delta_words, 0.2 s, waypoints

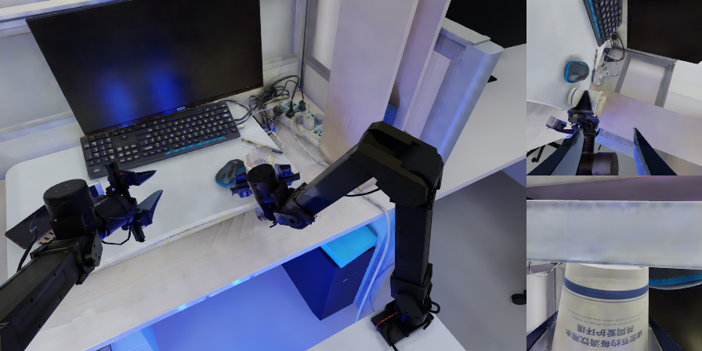R -12 634 636, -19 32 93, -97 5 -22, 68. L -221 528 488, 45 23 86, -15 -93 33, 45. Camera 688, 0 72 70, 100 0 0

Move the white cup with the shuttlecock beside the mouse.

R down 5 tipnear 1 open 20 L up 1 tipaway 0 close 1
